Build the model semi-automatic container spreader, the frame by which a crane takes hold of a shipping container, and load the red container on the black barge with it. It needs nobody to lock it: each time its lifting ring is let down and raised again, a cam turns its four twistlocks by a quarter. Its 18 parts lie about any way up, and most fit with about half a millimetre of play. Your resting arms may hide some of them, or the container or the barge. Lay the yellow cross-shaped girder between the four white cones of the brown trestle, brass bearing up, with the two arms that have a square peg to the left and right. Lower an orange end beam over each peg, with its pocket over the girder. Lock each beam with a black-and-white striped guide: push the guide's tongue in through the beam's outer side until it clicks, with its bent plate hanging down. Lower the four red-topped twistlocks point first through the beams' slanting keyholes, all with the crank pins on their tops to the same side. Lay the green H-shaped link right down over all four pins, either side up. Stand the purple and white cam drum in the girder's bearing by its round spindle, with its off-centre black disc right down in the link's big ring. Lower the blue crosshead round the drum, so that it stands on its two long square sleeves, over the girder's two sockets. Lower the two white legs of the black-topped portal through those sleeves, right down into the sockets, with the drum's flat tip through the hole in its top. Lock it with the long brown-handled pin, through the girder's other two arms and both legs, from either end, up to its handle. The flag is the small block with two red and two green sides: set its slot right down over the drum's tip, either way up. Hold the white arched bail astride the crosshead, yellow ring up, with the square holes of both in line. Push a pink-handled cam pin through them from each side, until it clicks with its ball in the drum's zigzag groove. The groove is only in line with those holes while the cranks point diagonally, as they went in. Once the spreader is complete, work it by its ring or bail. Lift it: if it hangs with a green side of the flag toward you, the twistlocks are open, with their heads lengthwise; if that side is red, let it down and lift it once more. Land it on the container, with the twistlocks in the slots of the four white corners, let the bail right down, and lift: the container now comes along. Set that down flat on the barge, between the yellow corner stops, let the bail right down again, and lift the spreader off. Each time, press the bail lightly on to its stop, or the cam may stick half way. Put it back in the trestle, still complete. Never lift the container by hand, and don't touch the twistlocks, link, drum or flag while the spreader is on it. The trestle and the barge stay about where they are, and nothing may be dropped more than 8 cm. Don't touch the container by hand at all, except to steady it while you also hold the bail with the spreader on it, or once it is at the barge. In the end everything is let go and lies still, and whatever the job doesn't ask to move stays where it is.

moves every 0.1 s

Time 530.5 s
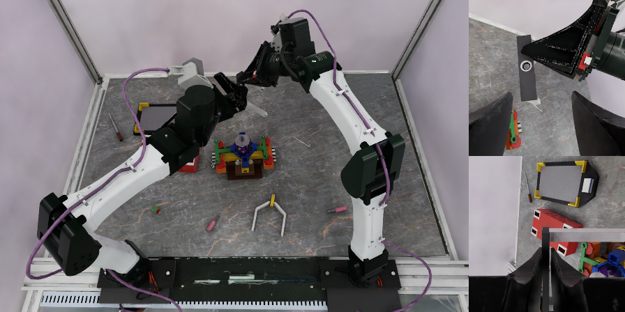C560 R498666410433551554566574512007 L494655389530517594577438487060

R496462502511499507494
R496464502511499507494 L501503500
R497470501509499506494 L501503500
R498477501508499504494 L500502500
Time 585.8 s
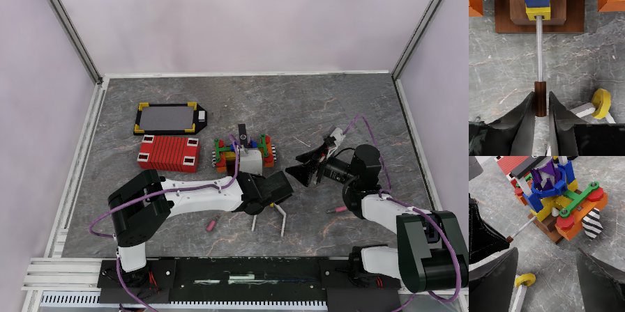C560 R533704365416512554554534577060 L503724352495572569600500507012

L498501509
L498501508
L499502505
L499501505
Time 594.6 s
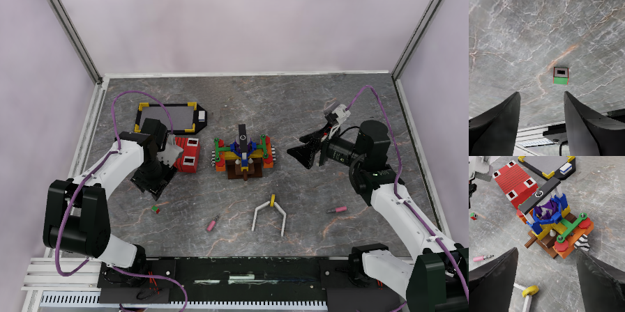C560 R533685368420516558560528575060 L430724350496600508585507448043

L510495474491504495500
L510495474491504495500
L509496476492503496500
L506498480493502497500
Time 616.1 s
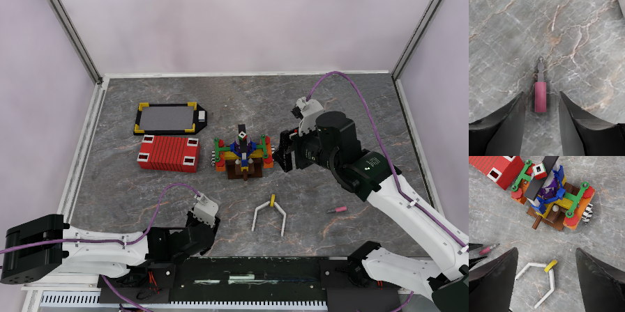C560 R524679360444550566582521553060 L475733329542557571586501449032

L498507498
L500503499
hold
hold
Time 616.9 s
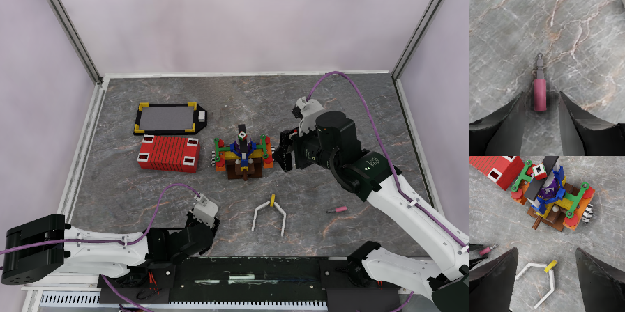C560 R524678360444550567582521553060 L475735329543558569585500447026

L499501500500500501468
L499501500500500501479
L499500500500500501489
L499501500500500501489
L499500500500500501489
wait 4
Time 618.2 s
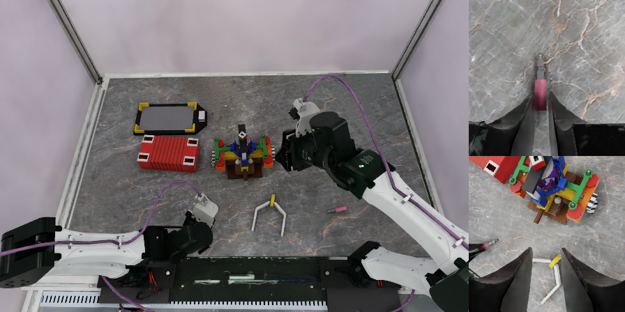C560 R523683359446555564584525549029 L472734328540562568584505446011

R499562488462521493500 L506464503486527522490
R500561486461525492500 L514467507482536522490
R502556484463529490500 L513476515479543519490
R504552483465531488500 L515479517476549514490
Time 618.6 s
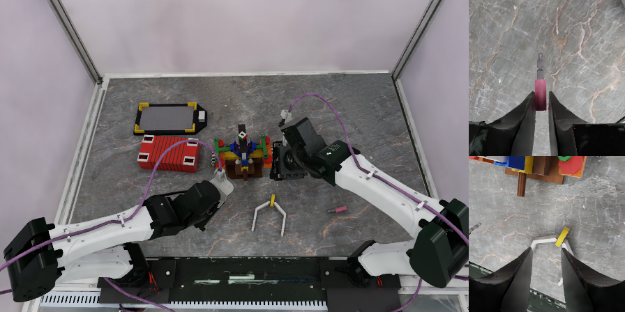C560 R521704356462580547593531522029 L474722335537578551570512430011

R506548483469530485500 L516472524479551501490
R508544482472528484500 L519464531482551490490
R506533488480522487500 L517460542490549478490
R503523493487517490500 L514457550496546469490
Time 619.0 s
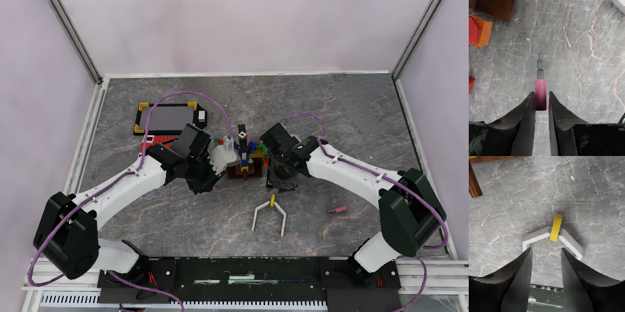C560 R521721351484595527598519490029 L475713353552584516537495407011

R503509497493511493500 L506461569509540462490
R503500499496507495500 L500464584520533457490
R504496499498505496500 L497482573522521462490
R506496499498504496500 L498495558521510468490
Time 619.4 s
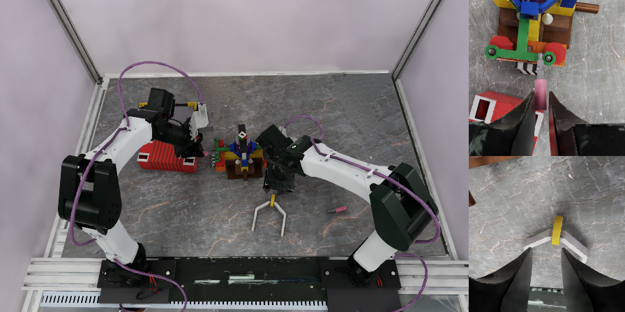C560 R520722351487596525597517484029 L469710377575566510518495402011

R506497498498503496500 L509504522512505479490
R506497498498502496500 L515508498503503486490
R506498498498502496500 L516504490499503491490
R505500497498501497500 L514498492499502492490
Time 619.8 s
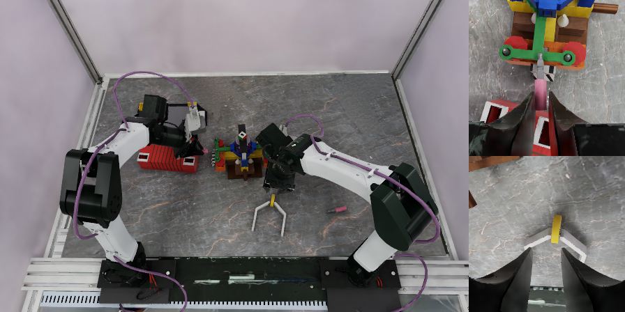C560 R520721351489596525597516482029 L468715382582556514517500401011

R505502497498501497500 L513493495499502493490
R503502497 L512493494499503494490
R501501499 L511492494499503494490
L511493494499503494490
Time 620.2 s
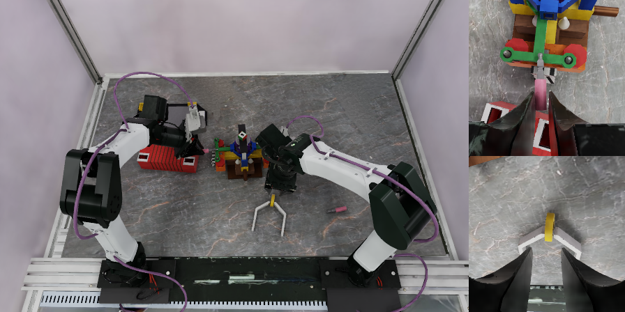C560 R522722350492597523597513481029 L469715382583554514517500402011

R498499501 L510493494499503495490
R498499501 L508494495499502496490
L505495497
L502497499
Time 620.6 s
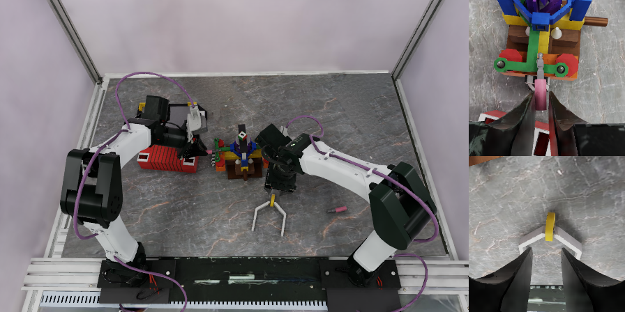C560 R522722350492597523597513481029 L471714381585551512515498401011

L500497500
L499498500
L499498501
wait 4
R501506502498500499500
R502513503496500497500
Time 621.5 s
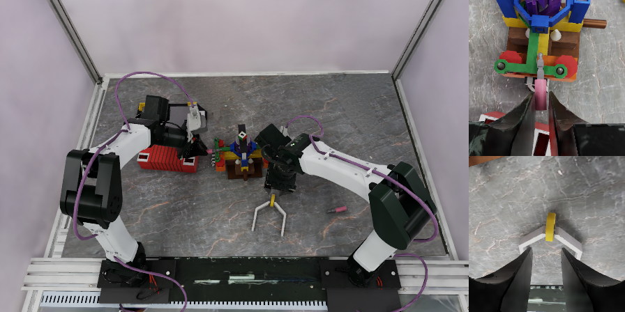C560 R521722350492597523597512481029 L472713380585551512515498401011

R502518504495500495500
R502521504494500495500
R502520503495500495500
R502517503496500496500
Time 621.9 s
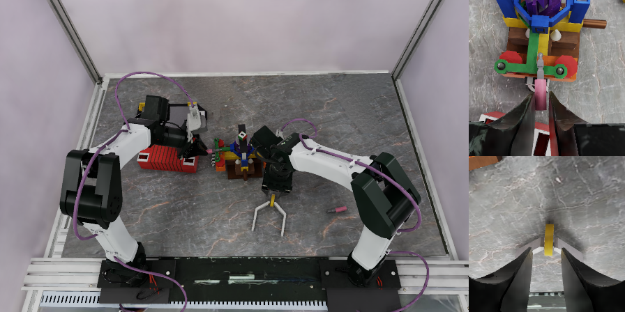C560 R521728351497598518598506480029 L472713380585551512515498401012

R503515503496500497500
R503511504497500497500
R502509504498500498500
R502509504498500498500
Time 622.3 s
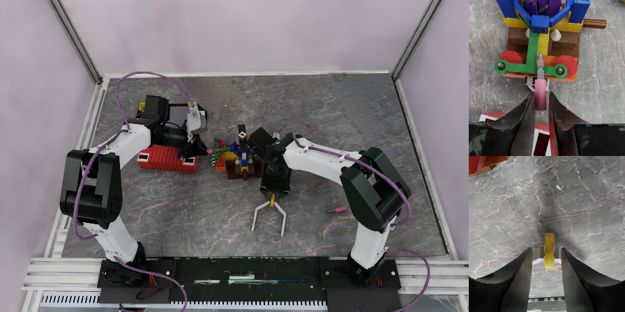C560 R521732351501599514598502480029 L472713380585551512515498401012

R504510503497500498500
R504508502
R504507502
R504505502498500499500
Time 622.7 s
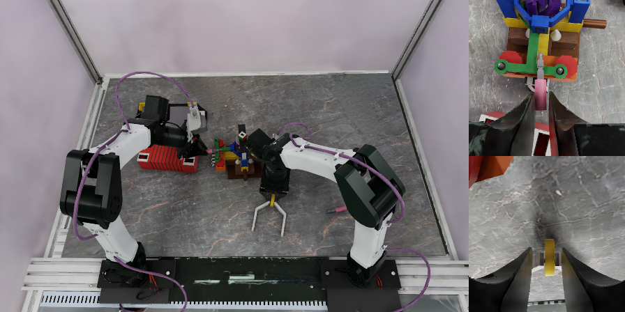C560 R521734351502599512598500480029 L472713380585551512515498401012

R504504503
R504504502
R505502502
R505501501
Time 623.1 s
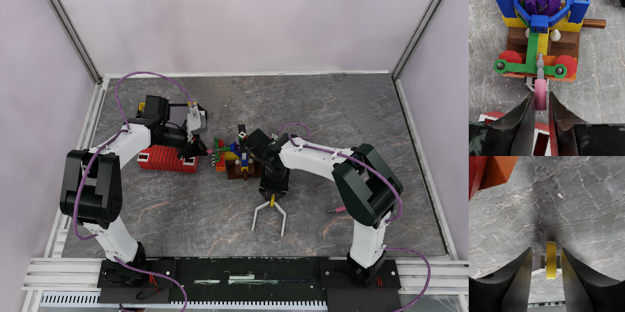C560 R521735351503599511598500480029 L472713380585551512515498401012

R505501501
R505501501
R505501501
R503501500
R502501498
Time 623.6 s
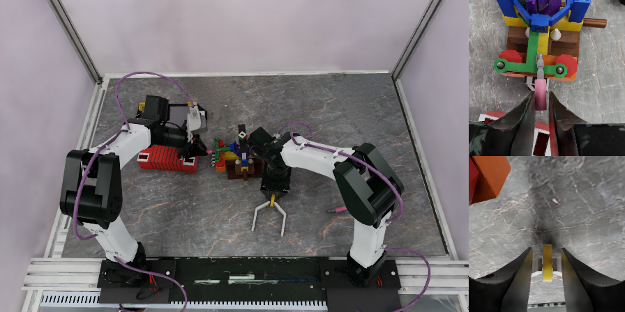C560 R522735352503599511598500479029 L471713380585551512515498401012

R500501497
R500501497
R500501497
R500501497
R500501498
R500501498
R500501498
hold
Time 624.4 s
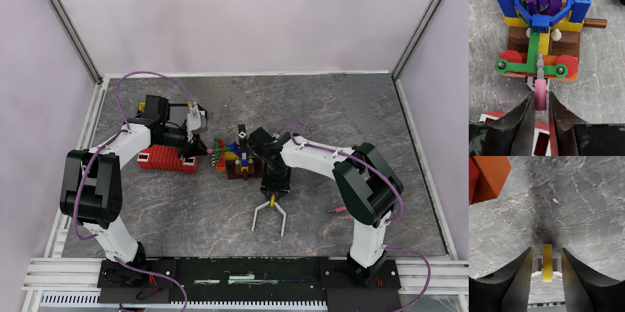C560 R522735352503599511598500480029 L471713381585551512515498401012

hold
hold
R501500499500501499471
R501500499500501499471
R501500499500501499482
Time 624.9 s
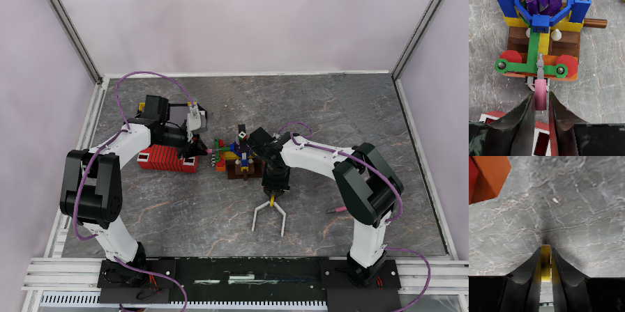C560 R522735352503599511598500480009 L471713381585551512515498401012

R502500500500501499492
R501500500500500499492
R501500500500500500492
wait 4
R506492494498500497492
R511484488495500495492
R509464491497498495492
R504446499500496496492
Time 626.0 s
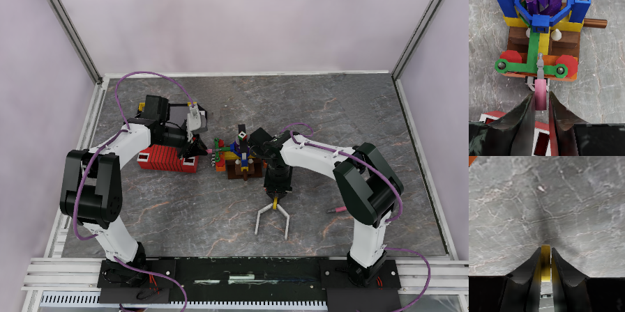C560 R524732350507600506598494480009 L471713381585551512515498401012

R495426514508493499492
R491414522514490501492
R489408525519487502492
R489406526523486502492
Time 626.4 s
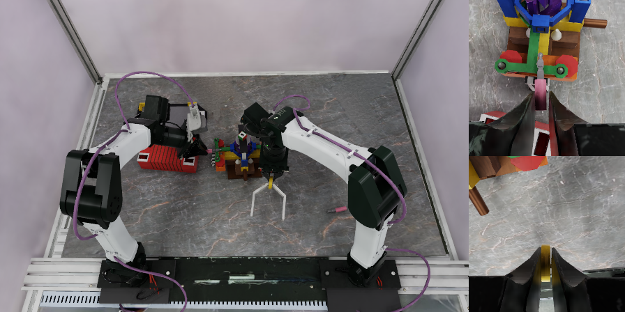C560 R519713357504599516599499485009 L471713381585551512515498401012

R481410539533484504492
R472412552542482506492
R467419558548482506492
R462422563552483506492
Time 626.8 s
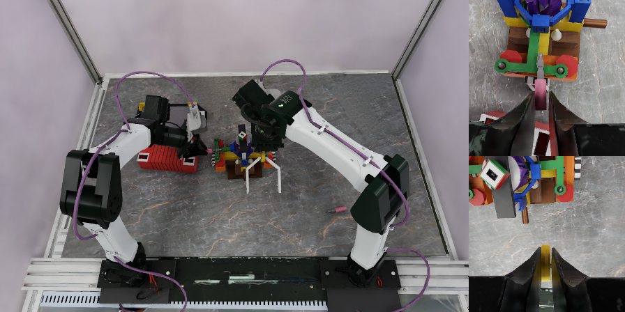C560 R511690370494587548600504504009 L471713381585551512515498401012

R463417560555487505492
R464408557556490506492
R469395548557496507492
R476385540557500508492
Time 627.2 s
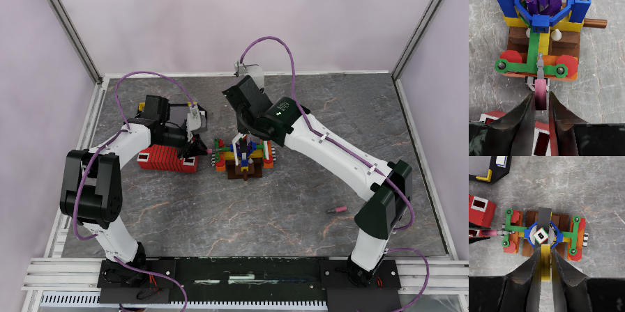C560 R501676383485563576598501518009 L471713381585551512515498401012

R484383529555505510492
R491384519553509512492
R496417511545511514492
R499448505537511516492
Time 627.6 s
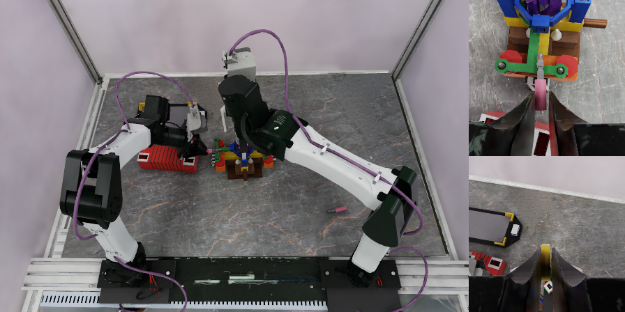C560 R495654390485521597599497516009 L471713381585551512515498401012

R505484500528510515492
R508502497524509515492
R510516493520507515492
R511522490518505515492
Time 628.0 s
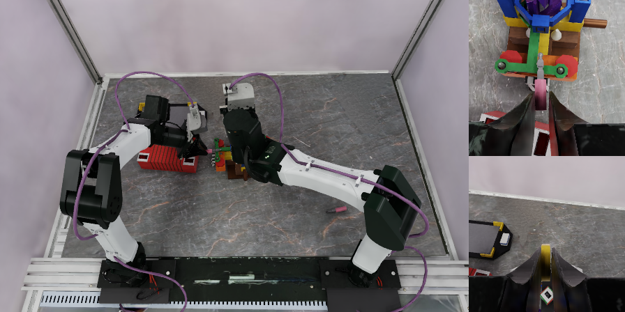C560 R496670389492508599599494509009 L471713381585551512515498401012

R509517491514503514492
R505512494511501512492
R501506497508500509492
R499511498505500505492
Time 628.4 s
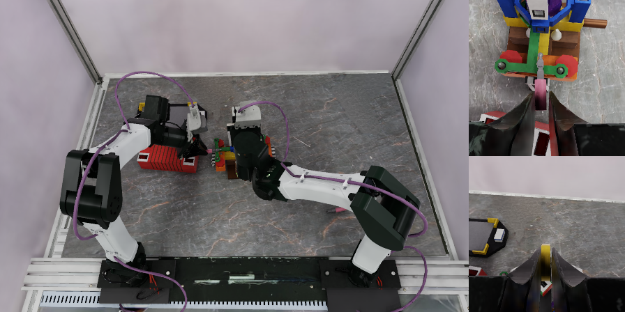C560 R499679388493503600600498507009 L471713381585551512515498401012

R498507498503500503492
R498500498503500503492
R497492498504499504492
R497490498504499504492
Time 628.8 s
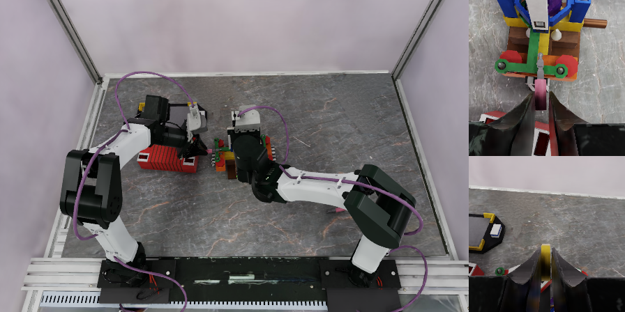C560 R499683388494503600600496506009 L471713381585551512515498401012

R497490498504499504492
R497491497504499504492
R498491498503499504492
R499493499503499503492
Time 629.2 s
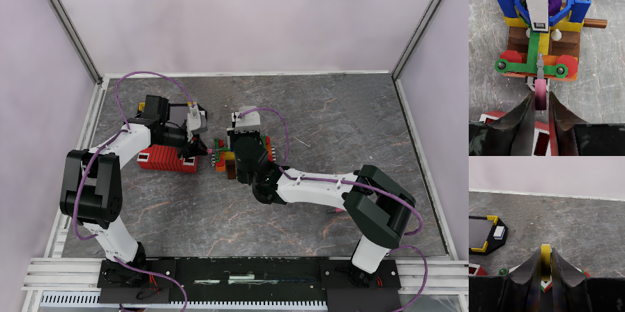C560 R499682387493501600600498507009 L471713381585551512515498401012

R500494500502500503492
R500495500
R500497500
hold
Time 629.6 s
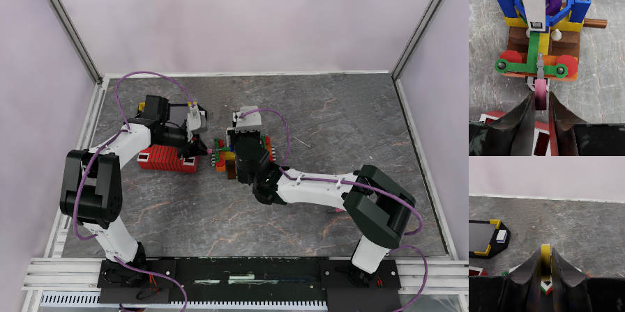C560 R499681387493499600600500507009 L471713381585551512515498401012

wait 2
R500499499501499499492
R499499499502497498492
R500502499502498498492
R499504499
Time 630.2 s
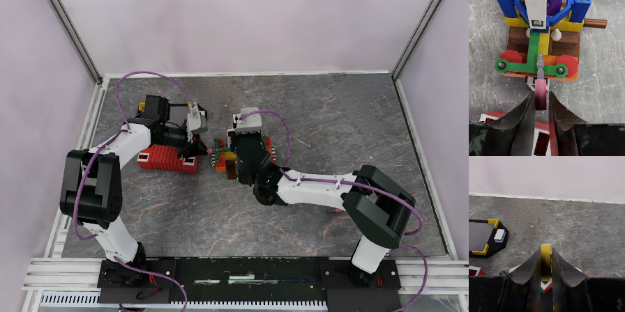C560 R499681387493499600600498507009 L471713381585551512515498401012

R499505500500498499492
R498507500499498498492
R498508500
R497507500
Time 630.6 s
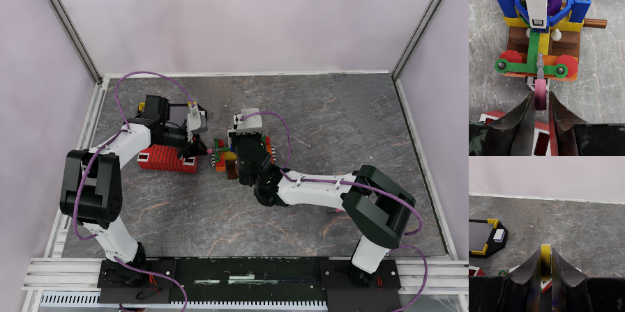C560 R499682387493498600600498507009 L471713381585551512515498401012

R497506500
R497506500
R497506500
R497506500
R498506500
R498505500
R499505501
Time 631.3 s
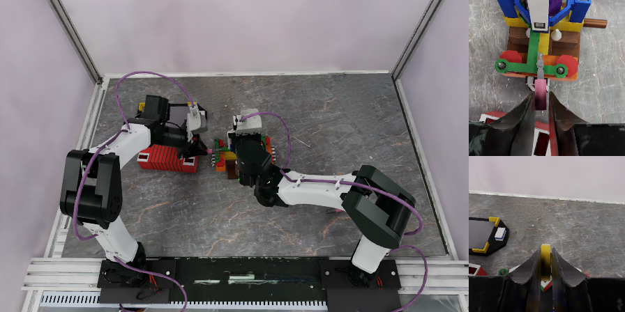C560 R499682386491499600600498509009 L471713381585551512515498401012

R499504501
R500504501
R500503501
hold
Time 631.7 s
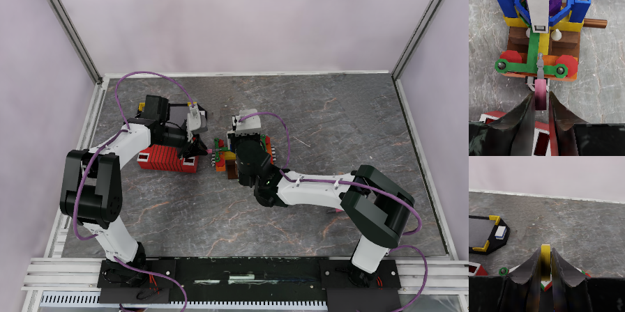C560 R499683387491499600600497509009 L471713381585551512515498401012

hold
hold
hold
R502500500500503501492
R503501500500504502492
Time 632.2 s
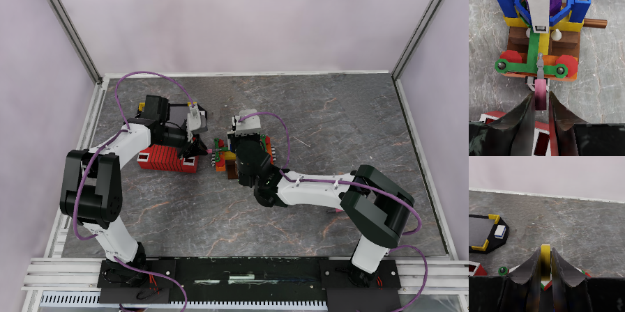C560 R499684387491500600600497509009 L471713381585551512515498401012

R502502501500504502492
R501502500501503503492
R501502500501502503492
R500502499502502504492
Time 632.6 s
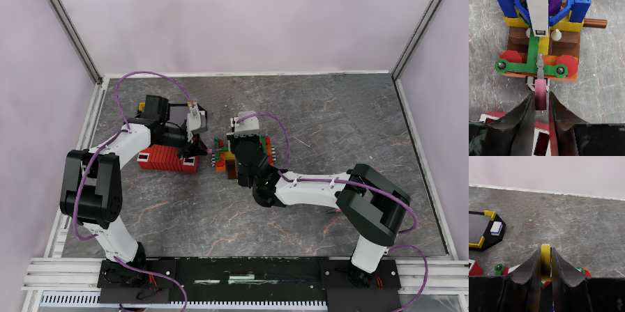C560 R499686387492501600600495508009 L471713381585551512515498401012

R501502499502502504492
R501504499501502503492
R502502498501501503492
R501499498501501503492
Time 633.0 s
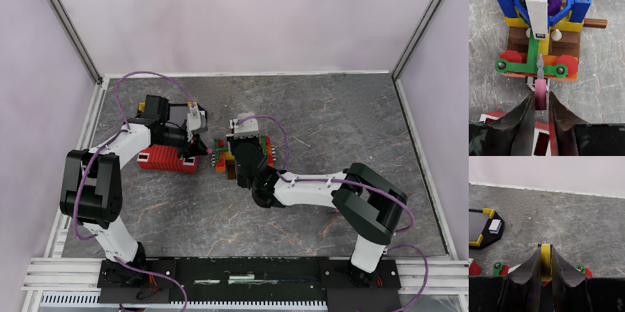C560 R499688387493501600600495508009 L471713381585551512515498401012

R502497498501501504492
R501497498501501503492
R501497498501501503492
R501497498501501503492
R501497498501501503492
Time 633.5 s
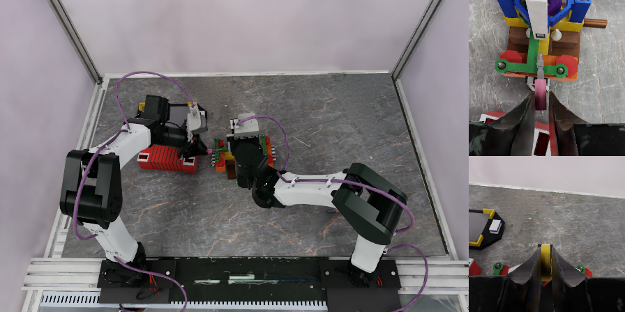C560 R499688387493501600600495507009 L471713381585551512515498401012

R501497499501501503492
R501497499
R501497500
R501498500
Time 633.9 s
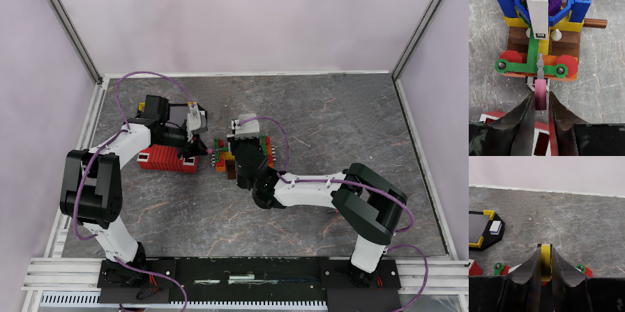C560 R499688387493500600600496507009 L471713381585551512515498401012

R500498500
R500498500
hold
R500498500
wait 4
R500499500 L501500502
R499500499499500499492 L502499504501500500490
R499498500 L505499504
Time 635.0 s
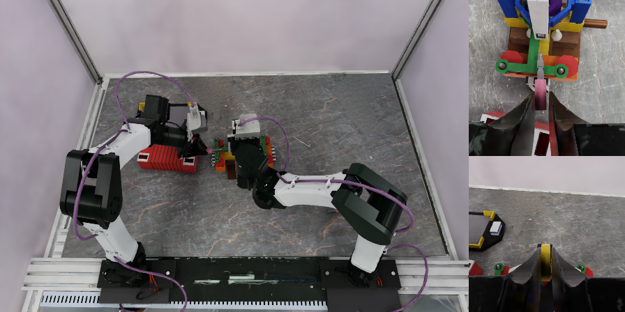C560 R499688387494500600600497506009 L472713381585551512515498401012

R498495500500500500492 L507500504501502500490
R498495500 L509501503
R498495500 L508501504500502500490
R498496500 L507504503
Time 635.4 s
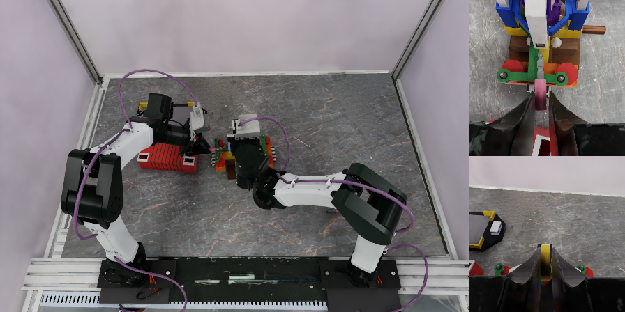C560 R499688387494500600600497506009 L474712381586550511513500401012

R498495500 L506505504499502501490
R499495500 L504505503
R499495500 L502504502
R499495501 L500505500
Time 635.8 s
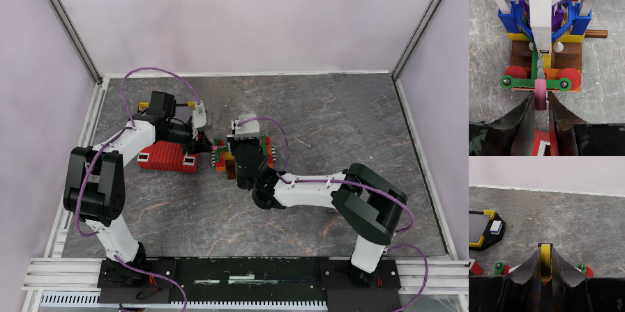C560 R499688387494501600600497506009 L475712382586550510512500401012

R499495501 L500506499
R500496500 L500506499
R500497500 L500505499
hold
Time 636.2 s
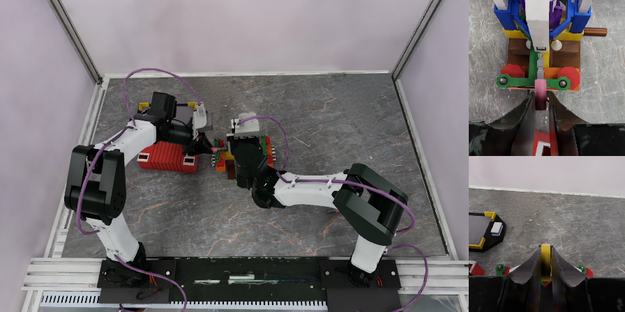C560 R499687387494500600600497506009 L475713382586551509511499401012

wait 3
L500500500
L500499499
R500502500
R500503501 L500498500
R500503500
R500503500
R500503500
R500503500
R500503500
R500503500
R500503500
R500503500
R500503500
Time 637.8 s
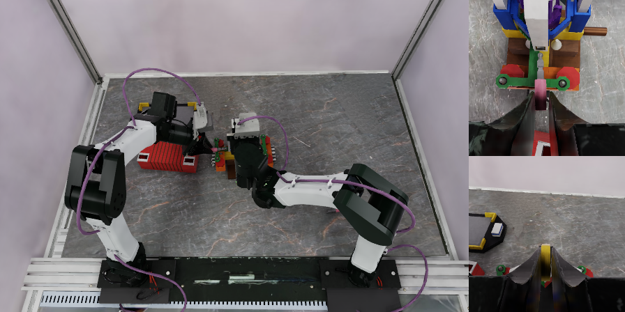C560 R499687387494500600600497506009 L475713382585551509511499401012

R500503500
R500504500
R500504500
R500504500
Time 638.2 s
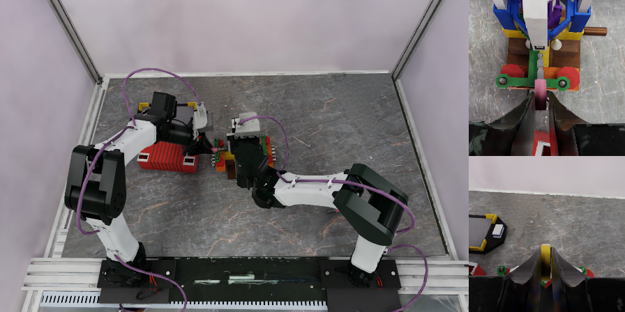C560 R499686387494499600600498506009 L475713382585551509511499401012

R500505500
R500505500
R500503500500500500492
R500502499501500501492
R500505499
R501508499500500500492
R500508499
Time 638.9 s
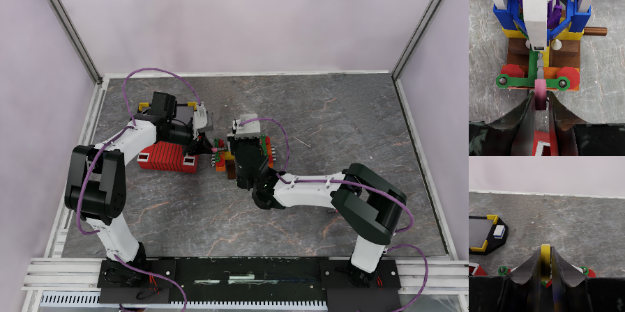C560 R499687387494499600600499506009 L475713382585551509511499401012

R501506499
R501504499
R501503499
R501503500
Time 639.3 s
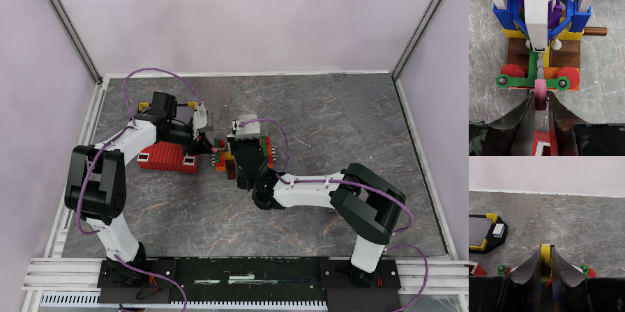C560 R499688387494499600600499506009 L475713382585551509511499401012

R501503500
R500503500
R500502500
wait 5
R500501500499500499509
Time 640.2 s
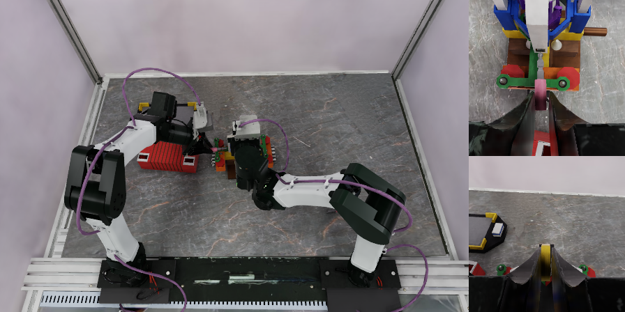C560 R499688386494499600600499506009 L475713382585551509511499401012

hold
hold
hold
hold
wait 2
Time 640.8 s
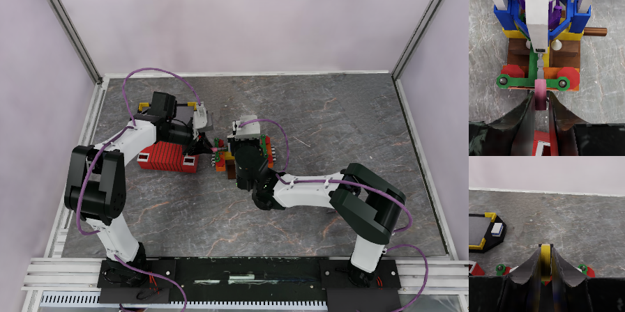C560 R499688386494499600600499506009 L475713382585551509511499401012

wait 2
R500500500 L501500501
R501500500 L502501501
R501499499 L505501502500501500490
R502497499500501500500 L508502502500502500490
R502497499 L507502502
R501497499 L508504501500502500490
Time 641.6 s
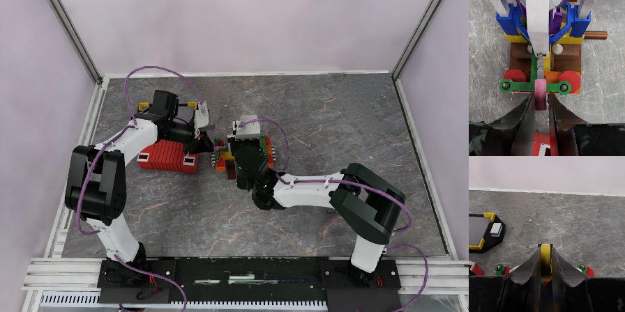C560 R499688386495499600600498505009 L477712382585551509510500401012

R501497499 L509505501
R500497499 L511505501500503499490
R500497499 L513506502499504499490
R500497499 L512506501499504499490
